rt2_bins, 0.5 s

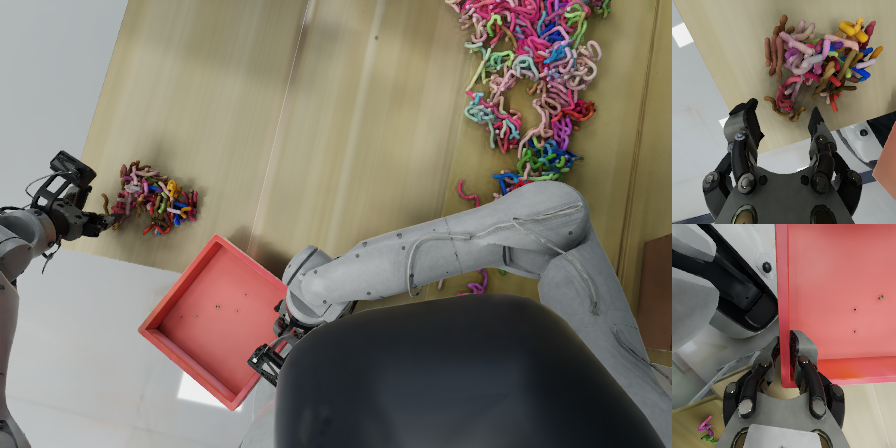R 157 122 77, -30 30 -91, 71 71 0, 13. L 434 466 79, 40 -31 -86, -61 -79 0, 64. Camera 197 33 1025, 16 -2 -99, -12 -99 0

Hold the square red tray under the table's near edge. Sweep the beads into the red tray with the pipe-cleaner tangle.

0 178 29 124 128 127 28 255 125 131 145 128 127 128 119
